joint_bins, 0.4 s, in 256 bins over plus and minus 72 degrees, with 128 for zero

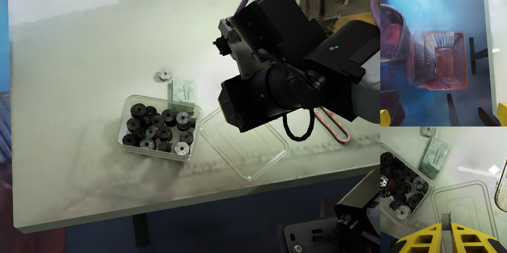R joints 32 59 35 -39 -5 17, 196 -175 94, 33 30 -90, 31 -93 -20, 8. L joints 13 77 97 -84 6 12, 270 353 307, 43 -1 -90, -1 -100 0, 94. Camera -110 -56 717, 41 -7 -91, -18 -98 0

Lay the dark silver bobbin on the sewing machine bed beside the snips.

90 105 114 125 111 137 12 128 128 128 128 128 128 255
